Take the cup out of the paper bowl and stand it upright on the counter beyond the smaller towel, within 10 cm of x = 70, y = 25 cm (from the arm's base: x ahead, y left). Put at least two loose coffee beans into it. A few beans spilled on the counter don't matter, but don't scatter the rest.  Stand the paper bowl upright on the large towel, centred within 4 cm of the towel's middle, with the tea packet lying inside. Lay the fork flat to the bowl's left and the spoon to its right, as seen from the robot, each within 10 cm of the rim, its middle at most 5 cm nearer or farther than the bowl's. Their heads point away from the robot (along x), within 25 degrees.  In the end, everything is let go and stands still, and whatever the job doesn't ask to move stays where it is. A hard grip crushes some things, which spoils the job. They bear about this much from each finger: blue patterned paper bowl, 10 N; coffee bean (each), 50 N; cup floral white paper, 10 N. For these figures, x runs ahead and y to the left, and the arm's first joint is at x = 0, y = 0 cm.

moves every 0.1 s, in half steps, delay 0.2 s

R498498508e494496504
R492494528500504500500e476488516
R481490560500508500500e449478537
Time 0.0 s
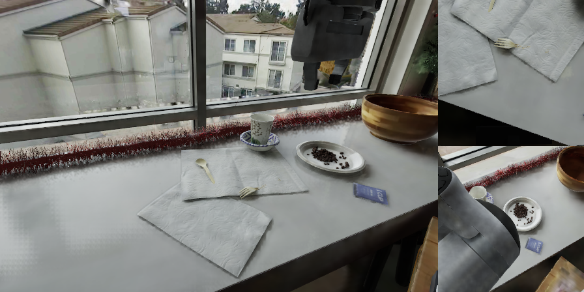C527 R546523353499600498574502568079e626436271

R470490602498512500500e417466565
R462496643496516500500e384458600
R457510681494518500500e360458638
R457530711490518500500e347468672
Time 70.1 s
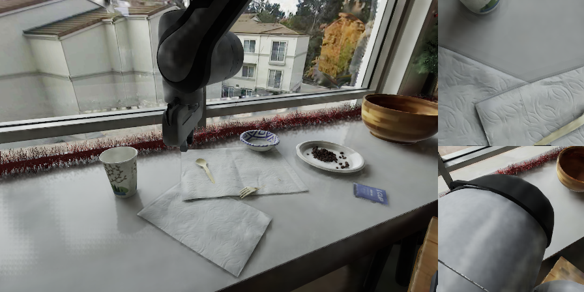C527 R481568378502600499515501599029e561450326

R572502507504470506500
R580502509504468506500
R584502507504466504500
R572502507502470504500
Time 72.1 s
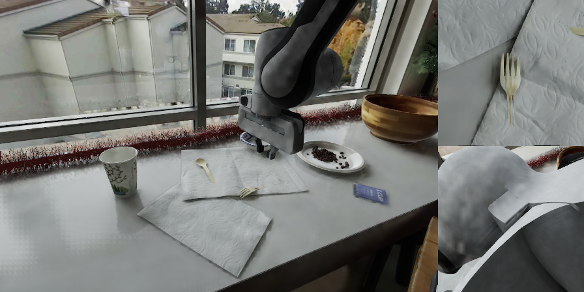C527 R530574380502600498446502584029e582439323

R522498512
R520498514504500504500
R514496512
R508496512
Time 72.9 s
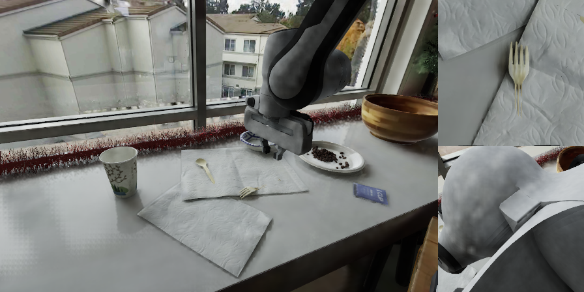C527 R535575380502600499445502583029e584438323

R502496512504504504500
R502496512502504504500
R502496512502504504500
R502496512
R500496510
R498498508
R498498508
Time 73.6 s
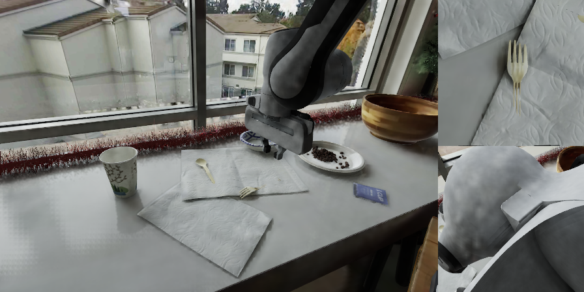C527 R535574381502600499445502584029e584438322

R498498508
R498498508
R498498508
R500498508
R500498506
R500500504
hold
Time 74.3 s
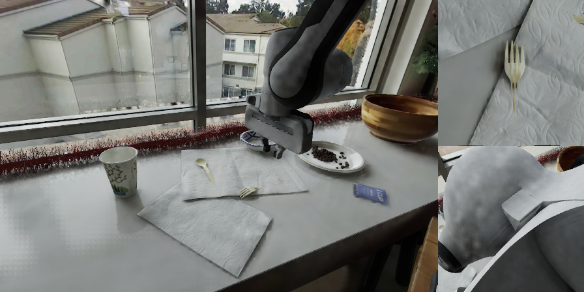C527 R535574381500600499446501584029e584438322

hold
R494518500
R488536498
R482556494
R476572490
R474584490
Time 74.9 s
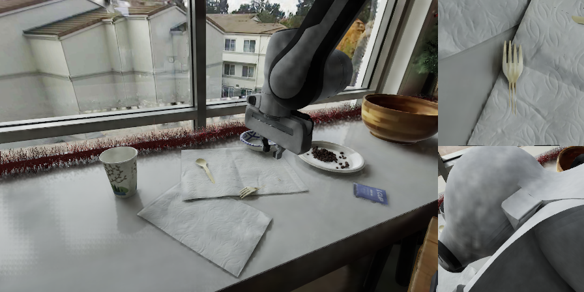C527 R534575382500600500446500584029e583438323

R474588494
R478588500
R482582508
R484568510
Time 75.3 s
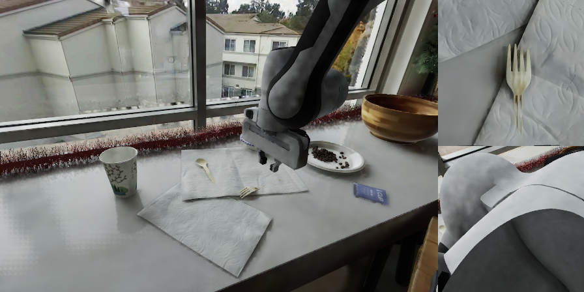C527 R533584379499600499445500584029e579442329

R484560512
R484552512
R484546510
R486540508
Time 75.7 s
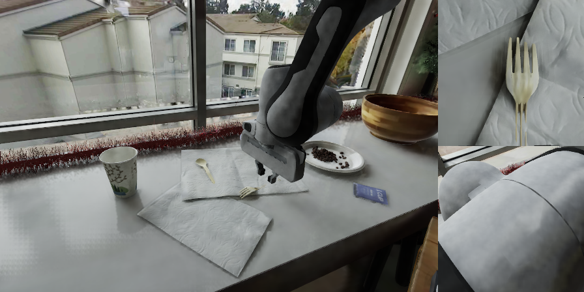C527 R533592379499600499445500584029e575447335

R486538508
R486536508
R488536508
R488536508
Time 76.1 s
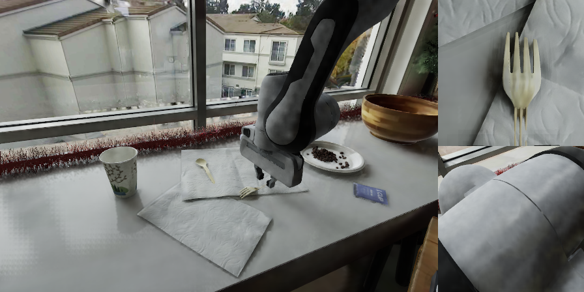C527 R532596379499600499445500584029e573450337

R488530506
R488526506
R486520506
R486518506
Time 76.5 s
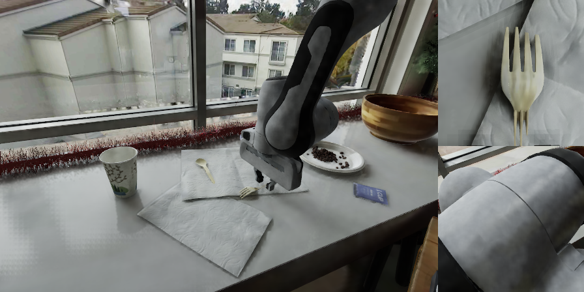C527 R532598379499600499445500584029e572451339

R488516508
R488516506
R490518506
R490518506
R490518506
R488518506
R488516506
R490516504
R492514504
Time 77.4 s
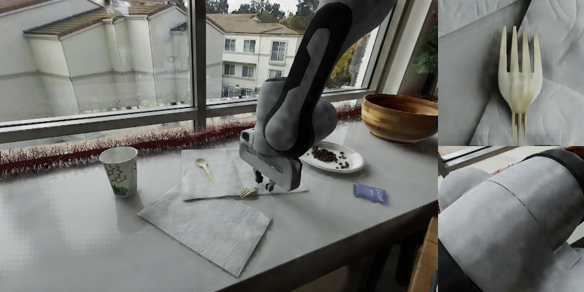C527 R532599380499600499445500584029e572452339

R492512504
R492510504
R492510504
R494510504
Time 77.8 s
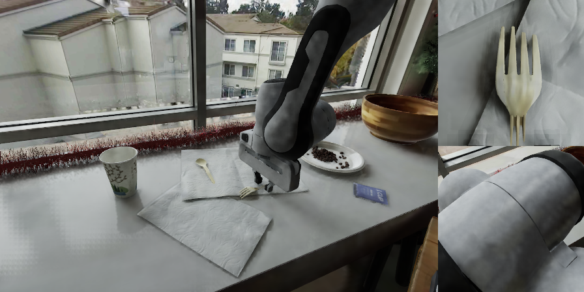C527 R531599380499600499446500584029e571452339

R496508502
R496508502
R496506502
R496506502
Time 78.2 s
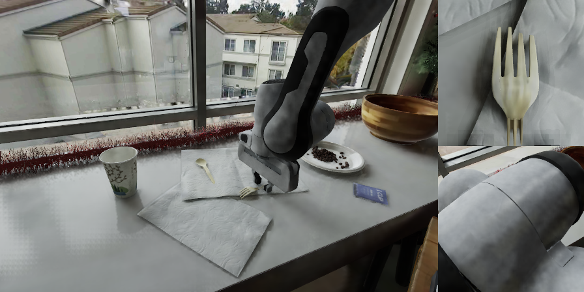C527 R531600380500600499446500584029e571453340

R496506502
R496506502
R496506502
R496506502
R498504502
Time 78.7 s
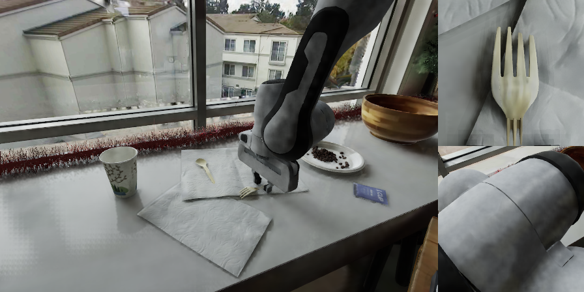C527 R531600380500600499446500584029e570453340

hold
hold
hold
hold
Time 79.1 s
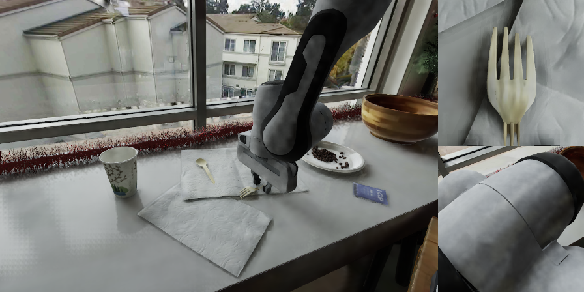C527 R531601380500600499446501584029e570454340

hold
hold
R500498500500500500478
R500498500500500500478
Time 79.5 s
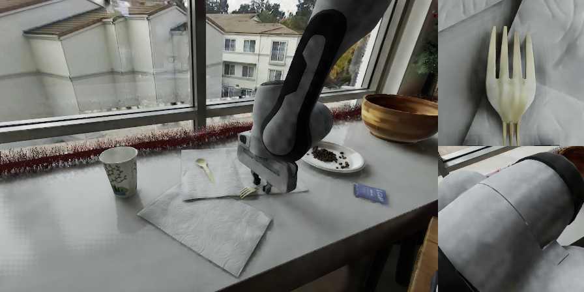C527 R531601380500600500446500584029e570454340

R500498500500500500490
hold
hold
hold
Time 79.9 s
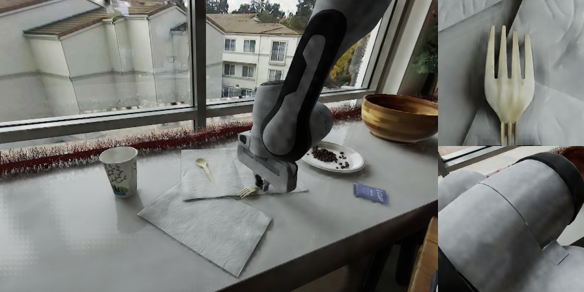C527 R531601380500600500446500584008e570454340

R500486498
R500474498
R500442498
R502410498
R504392494
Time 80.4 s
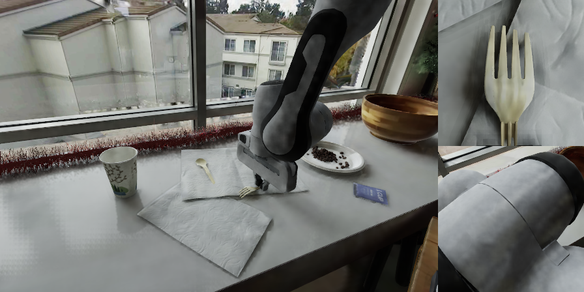C527 R530600381500600500446500584009e570453339

R510384486
R516412482
R520444478
R520472476
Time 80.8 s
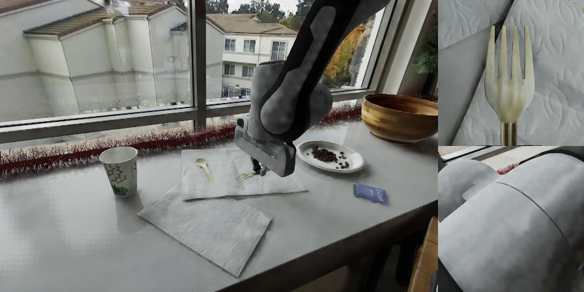C527 R528590383500600502446498584009e574447334

R518488476
R516494478494500500500
R512492486
R510490490
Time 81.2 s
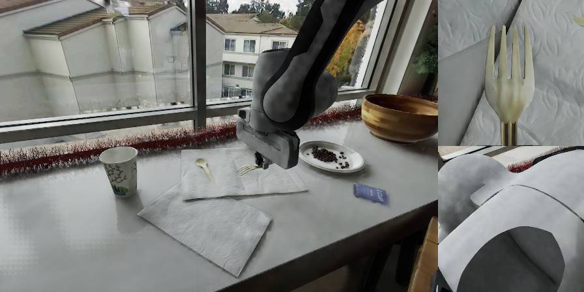C527 R529584382500600502447499585009e577444330

R508490492
R506490492
R506490492
R506490492
R506490494
R506490494
R506490494
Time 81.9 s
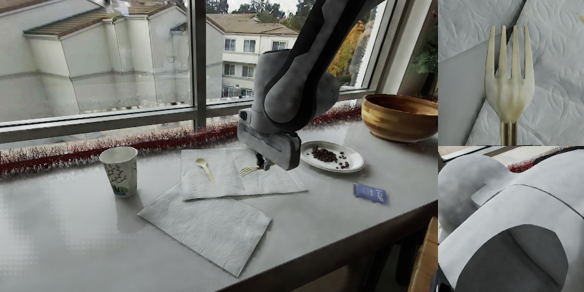C527 R530584381500600501447499585009e578443330

R506492494
R506492494
R506494496
R506494496
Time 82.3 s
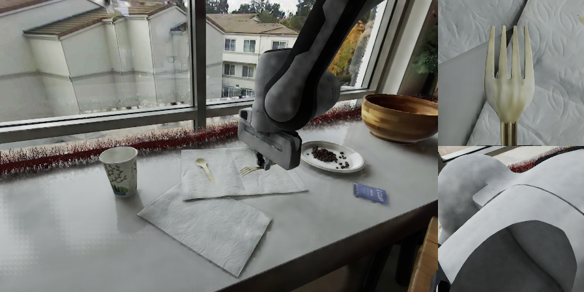C527 R530584381500600501447499585009e578443330

R506494496
R506494496
R504494496
R504494496
R504494498
R502496498
R502498498
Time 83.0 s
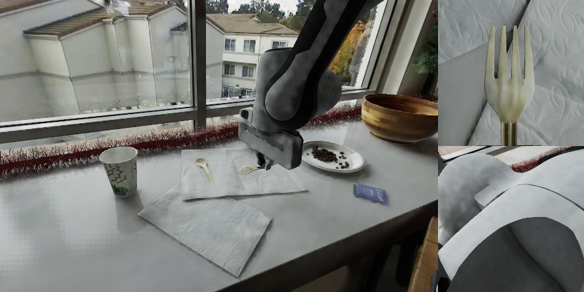C527 R530583380500600500447499585009e579443329

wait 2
R482498496498510498500
R462498495498520500500
R448500495500534500500
R438500495500546498500
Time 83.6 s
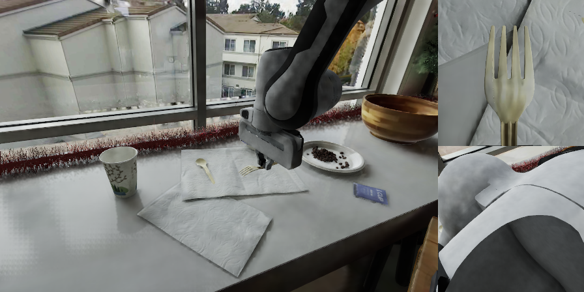C527 R530583380500600500448500585009e579443329

R434504497500552498500
R436508501500556498500
R438512505500558498500
R442516507500558496500
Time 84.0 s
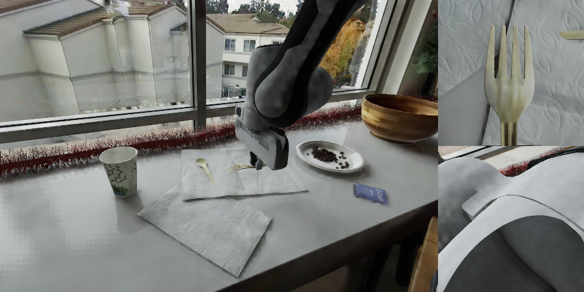C527 R523582378499600500466500594009e576443328

R442520509500558496500
R440520509500558496500
R440520509500558496500
R438520509500558496500
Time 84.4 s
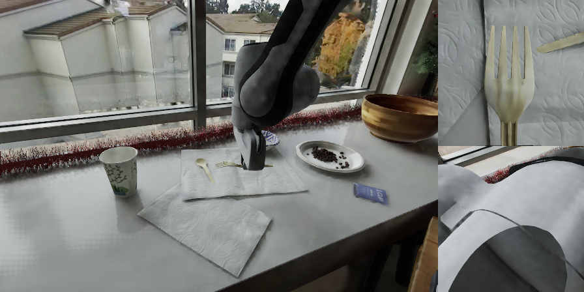C527 R516581377499600500493500600009e573444326

R438520509500558498500
R438518509502560498500
R438520509502560496500
R440520509502558496500
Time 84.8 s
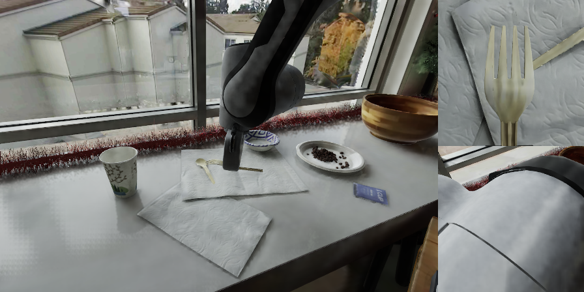C527 R509581376498600499520501598009e568445326

R438520509500558496500
R438518509500558496500
R436522511502558496500
R432526511502558496500
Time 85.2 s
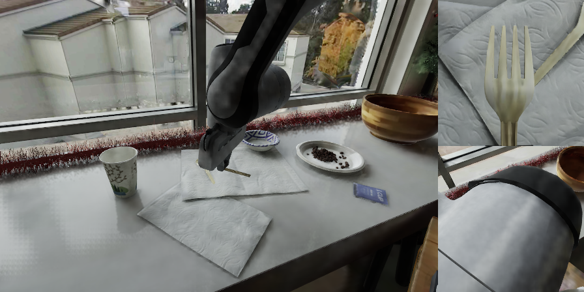C527 R502582375498600499546502589009e564447325

R436548509502544496500
R442566509502528496500
R452576511502516496500
R460576515504512496500
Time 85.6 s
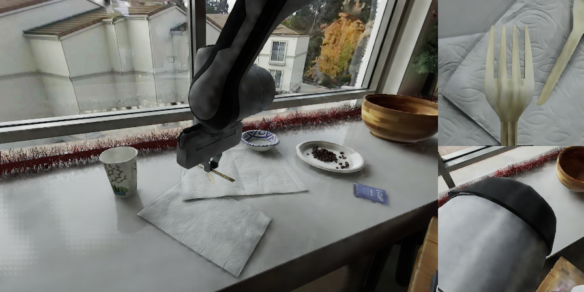C527 R494583374498600498566502575009e559450324

R468562518504508496500
R472554520506506498500
R476546518506506500500
R478542516508506500500
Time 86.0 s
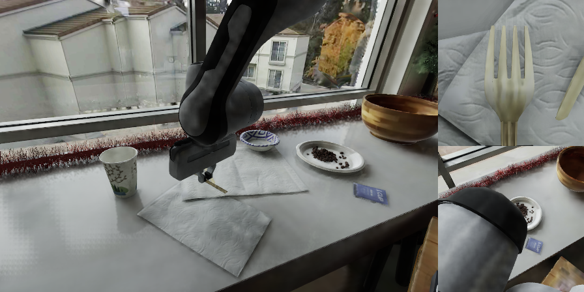C527 R491591374500600497569502572009e554456326

R480540516508506500500
R482540514508504500500
R482540514506504500500
R482540514506504500500
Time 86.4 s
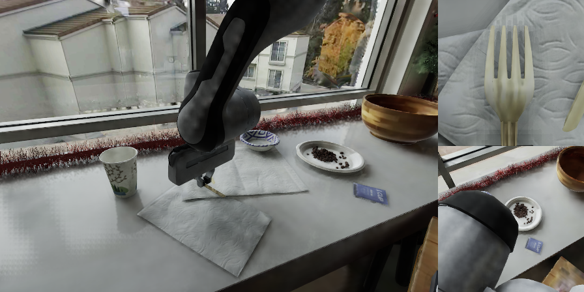C527 R490595374501600497569502572009e552459327

R482534514506504502500
R482528514506504502500
R482524514506504502500
R482520512506504502500
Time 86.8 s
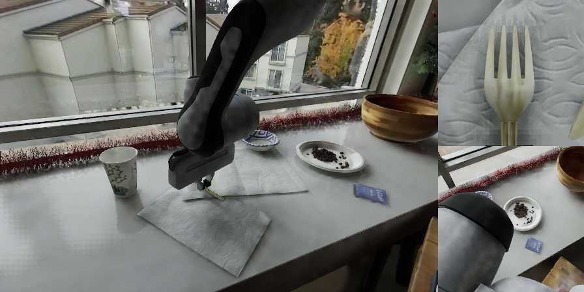C527 R490598374501600497570502572009e550460328

R484518512506504502500
R484518512506504502500
R484518512506502500500
R484518512506502500500
R484518512506502500500
R484520512506502500500
R484520512506502500500
R486518510506502500500
R490516510506504500500
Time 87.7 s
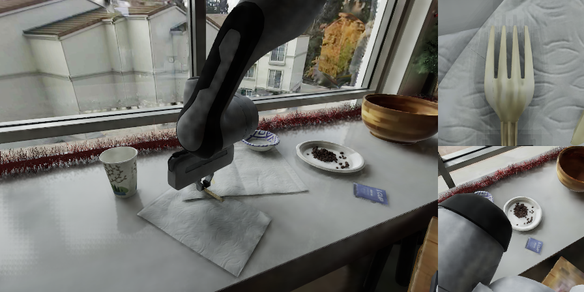C527 R490598375500600497570502572009e550461328

R490512510506504500500
R492512510506504500500
R492510510506502500500
R492510510506502500500
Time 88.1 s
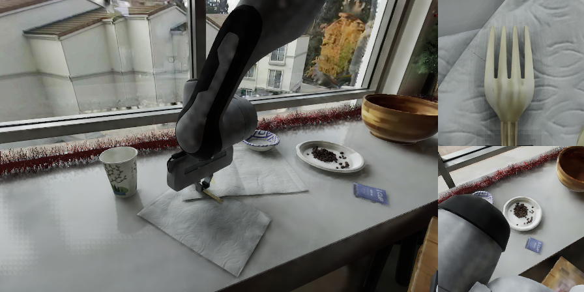C527 R489599375500600497570502571009e549462329

R492512510506502500500
R492512510506502500500
R492512508506502500500
R492512508
R492510508
R492510508
R492510510
R492510510
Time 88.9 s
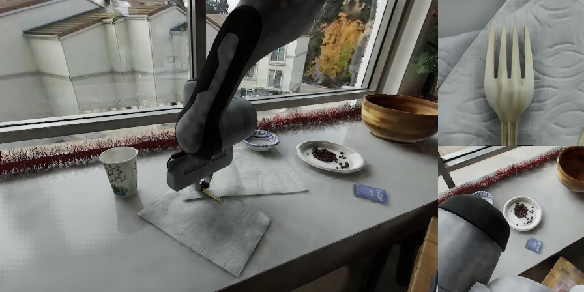C527 R489599375500600498570502571009e549462329

R492510510
R494510510
R494510510506502500513
R494510508504502500513
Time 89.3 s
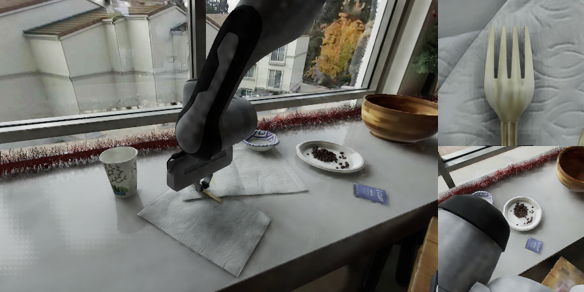C527 R489599375500600498570501571009e549462329

R494510506504502500509
R494508506
R494508506
R494508506
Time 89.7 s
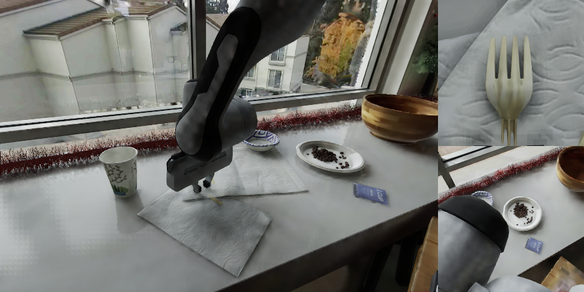C527 R489599375500600498570501571021e549462329

R494494506
R494482506
R496460506
R498440504
R504406508502508498510
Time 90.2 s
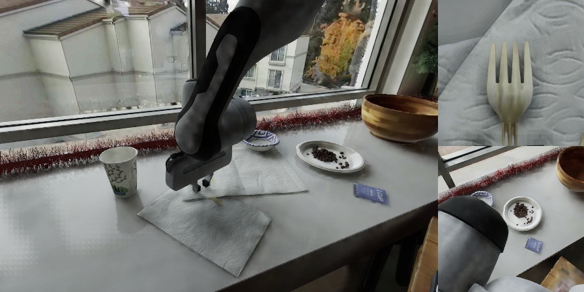C527 R488599376499600499570501571021e549462328

R512382510500514496510
R524382532498526496507
R535392553498536496500
R541424561498536496500
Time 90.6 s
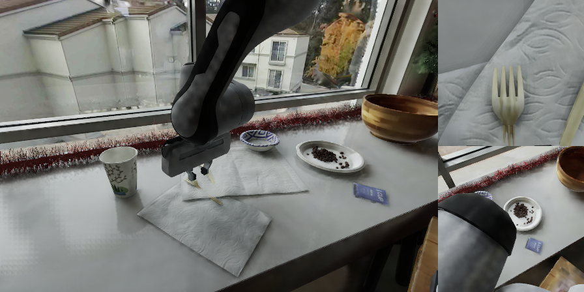C527 R486589378498600501573501568029e552458326

R537452559498534496500
R529474548496528496500
R521486538496522498500
R514490528496518498500
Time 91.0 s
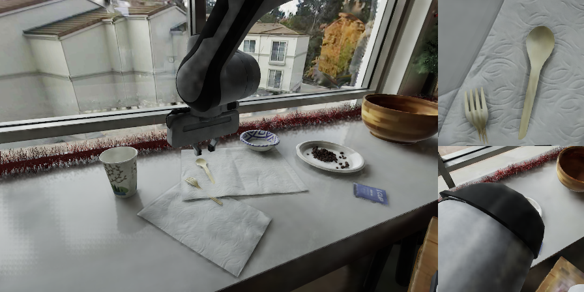C527 R490577388499600502584500555029e557452324

R512492524496514498500
R510494520494510498500
R510496520494508498500
R510496522496508498500
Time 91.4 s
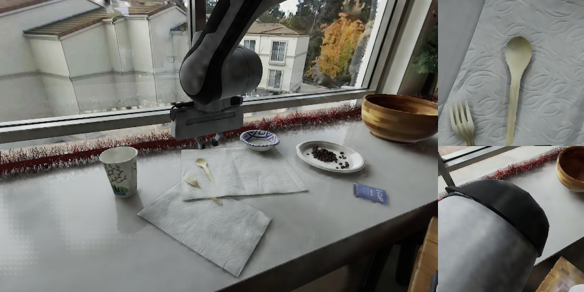C527 R492575392499600502588500548029e558452325

R510498522496508498500
R510498522496508498500
R508500518496506498500
R506502512496506496500
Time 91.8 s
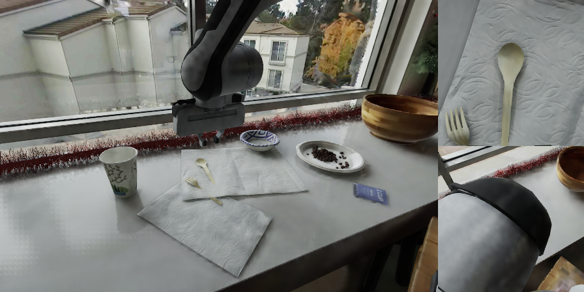C527 R493574395499600502589500545029e558452326

R504502508496504496500
R502504504496504496500
R502502504
R504502504
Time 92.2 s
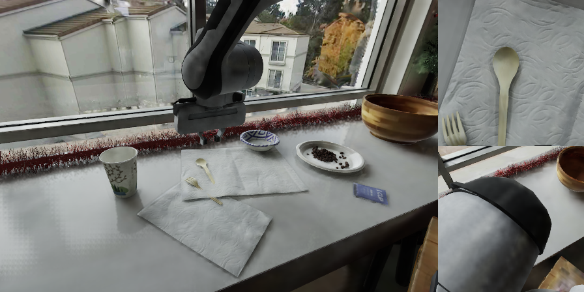C527 R494574397499600502590500544029e558452327

R504502502
R504502502
R504502502
R504502502
R504502502
R504502504
R502502504
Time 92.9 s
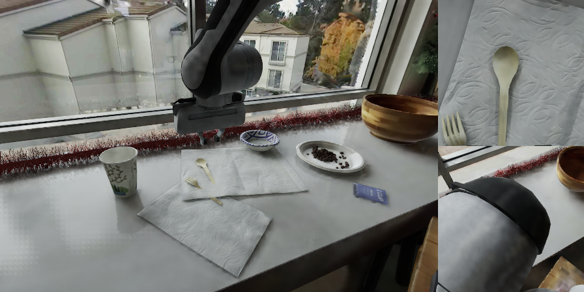C527 R494574396500600501590500543029e558453327

R502500504
hold
hold
hold
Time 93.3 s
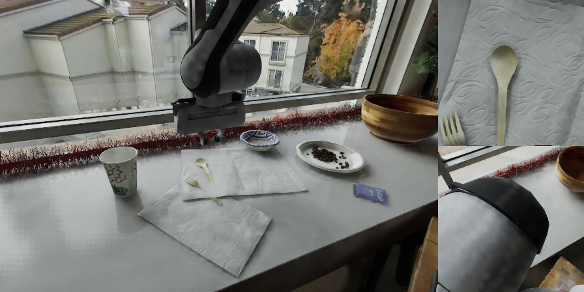C527 R494574397501600500590499543029e557454327

R494524506
R488546510498502500500
R480574512498504500500
R476590514500506502500
R476576512500506504500
R478572510502504504500
R482562508502504506500
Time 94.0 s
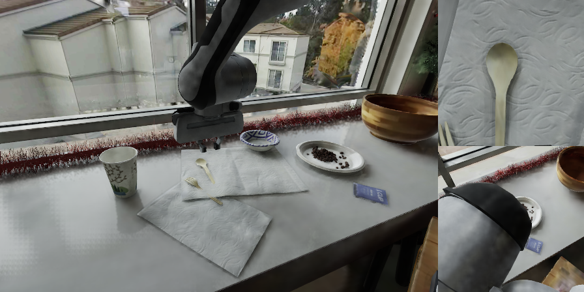C527 R493583398502600499591498541029e554458330

R484554506502502506500
R486544504502502506500
R488538504502502506500
R488530504502502506500
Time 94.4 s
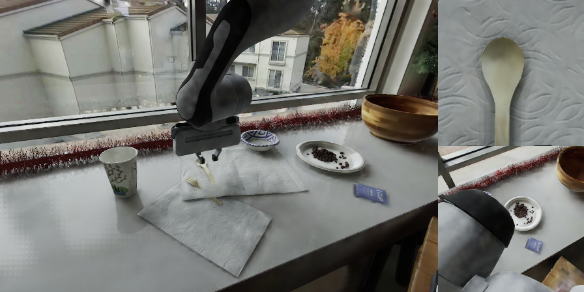C527 R492592398503600499592498540029e550464333

R488526504502500506500
R488524504502500508500
R488522502502500508500
R488522502502500506500
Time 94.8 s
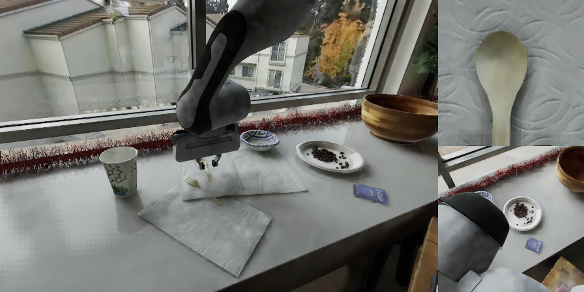C527 R492597398503600499592497540029e548468334

R490522502502500506500
R490516502502500506500
R490510502502500506500
R490506502502500508500
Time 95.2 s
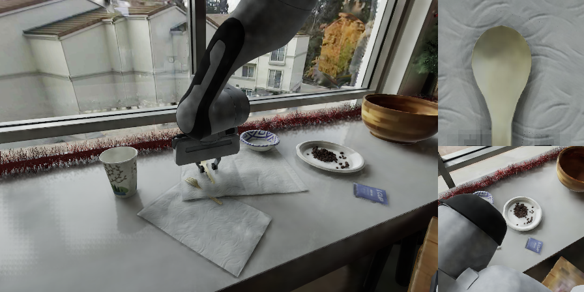C527 R492600399503600499592498539029e547469335

R490502502502500508500
R490500502502500508500
R490500502502500506500
R490500502502498506500
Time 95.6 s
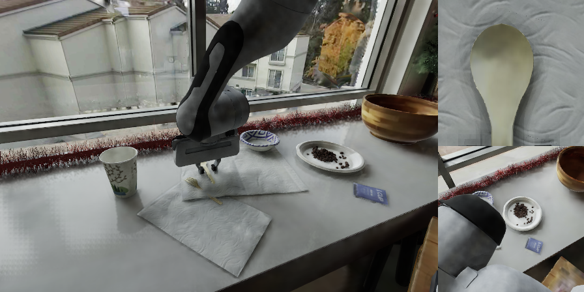C527 R492601399503600499592498539029e547470335

R490502500502498506500
R492502500502498506500
R492502500502498506500
R492502500502498506500
R492502500502498506500
R492502500502498506500
R494502500
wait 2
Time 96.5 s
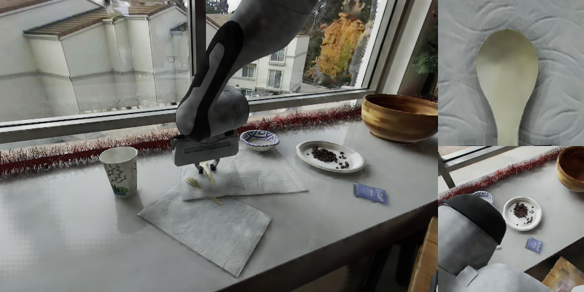C527 R490600399501600499592499539029e547470335

hold
hold
R502498498
R502498496
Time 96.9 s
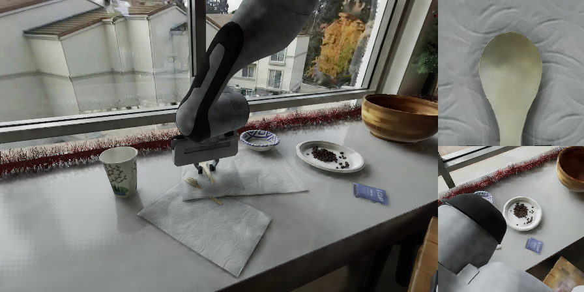C527 R490601399500600500592500539029e547471336

R502498496
R502498498
R504498498
R504498498500502500478
R504498498500502500478
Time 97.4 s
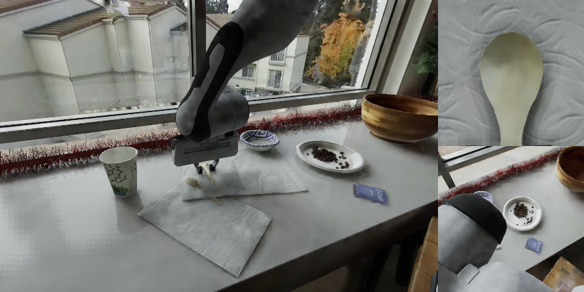C527 R490601399500600500592500540029e547471336

R504498498500500500491
R504498498
R504500496
R504500496
